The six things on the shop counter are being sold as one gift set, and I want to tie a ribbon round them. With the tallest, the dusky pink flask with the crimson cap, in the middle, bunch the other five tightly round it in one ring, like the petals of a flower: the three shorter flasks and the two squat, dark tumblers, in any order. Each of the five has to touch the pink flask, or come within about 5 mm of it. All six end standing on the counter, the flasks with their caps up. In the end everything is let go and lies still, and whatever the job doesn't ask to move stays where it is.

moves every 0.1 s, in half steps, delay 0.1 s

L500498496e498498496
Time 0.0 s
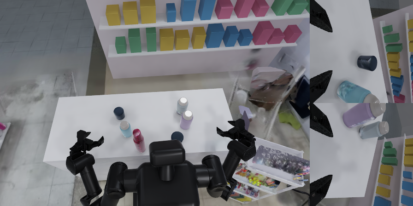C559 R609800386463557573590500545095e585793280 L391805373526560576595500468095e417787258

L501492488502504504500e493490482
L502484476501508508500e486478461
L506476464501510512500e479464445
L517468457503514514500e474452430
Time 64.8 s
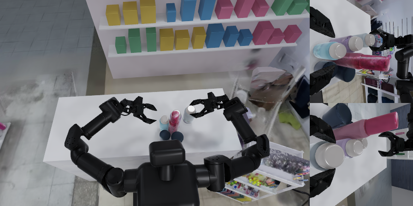C559 R552782402415552505505500600068e627746315 L499776389585552495495499400074e390735325

R506510466
R506510468
R506510466
R506510472
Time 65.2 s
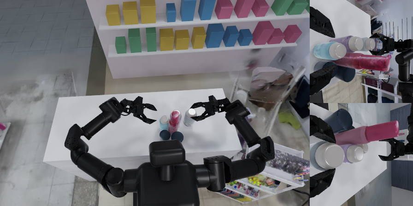C559 R552783396415552505505499600068e630743310 L499776389585552495495499400074e390735325

R500512472
R494512470
R492512467
R492514467
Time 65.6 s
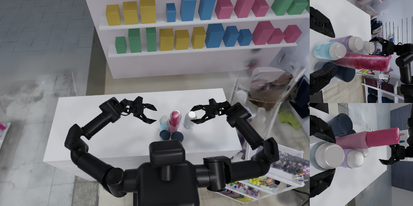C559 R552783391415552505505499600068e632739306 L499776389585552495495499400074e390735325

R492514467
R494514470
R490516471
R486516475
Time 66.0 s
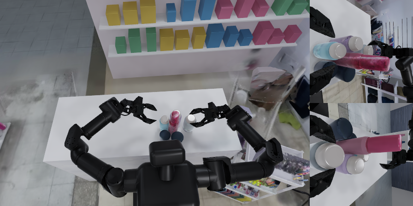C559 R550785386415553505505499600068e634734303 L499776389585552495495499400074e390735325

R483516477
R485514479
R485512479
R489512483
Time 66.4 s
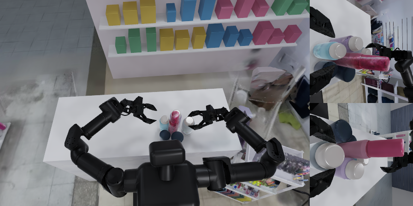C559 R547787383415553505505499600068e635732302 L499776389585552495495499400074e390735325

R489512485
R489510487
R489510487500500502490
R491510487
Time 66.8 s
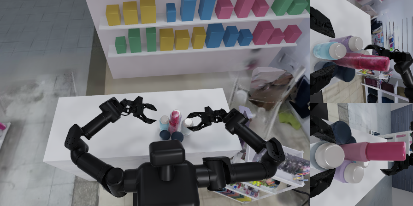C559 R544788381415553505505499600068e635731302 L499776389585552495495499400074e390735325

R493512488
R493510490
R493508492
R492508494
